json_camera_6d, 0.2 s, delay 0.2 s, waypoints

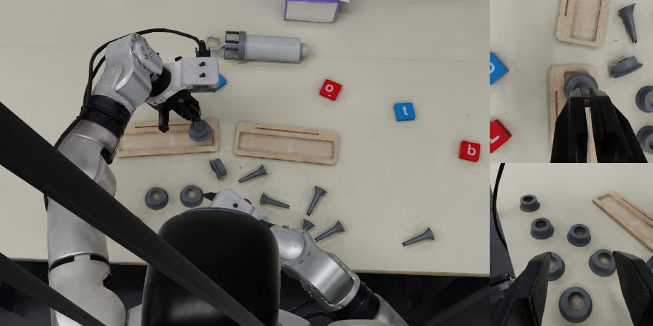R -68 75 922, -80 -26 54, 48 -82 31, 50. L -77 -78 978, 49 40 78, 4 88 -47, 6. Camera 955, 0 -40 -91
{"right": {"position": [-0.068, 0.075, 0.922], "rotation": [-0.362, -0.505, -0.784, 0.479, -0.822, 0.308], "gripper": 0.050}, "left": {"position": [-0.077, -0.078, 0.978], "rotation": [0.873, -0.258, -0.414, 0.036, 0.880, -0.474], "gripper": 0.006}}

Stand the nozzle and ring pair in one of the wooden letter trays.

{"right": {"position": [-0.075, 0.083, 0.931], "rotation": [-0.437, -0.514, -0.738, 0.448, -0.836, 0.317], "gripper": 0.050}, "left": {"position": [-0.075, -0.070, 0.997], "rotation": [0.904, -0.217, -0.369, 0.043, 0.903, -0.428], "gripper": 0.000}}
